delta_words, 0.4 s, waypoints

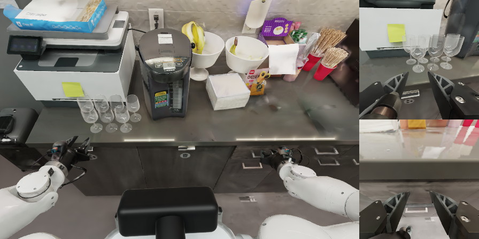R 452 835 473, -2 59 81, 100 0 2, 44. L -359 685 419, 10 35 93, 99 0 -10, 44. Camera 756, 3 79 62, 100 -4 0

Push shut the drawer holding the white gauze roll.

R down 1 away 12 tipaway 0 open 1 L near 1 tipleft 1
